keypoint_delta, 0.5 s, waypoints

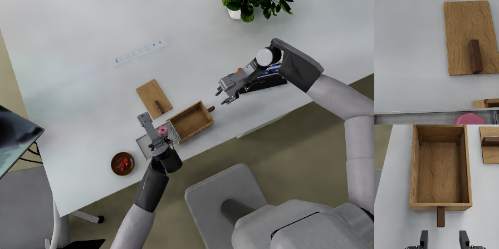R 144 951 326, -52 80 -30, -51 0 86, 36. L -123 1013 158, -22 90 37, 86 0 51, 10. Camera 1120, 0 98 22, 100 0 0

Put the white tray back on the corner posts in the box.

R500500500502500496498500504 L637487588492499496509499506
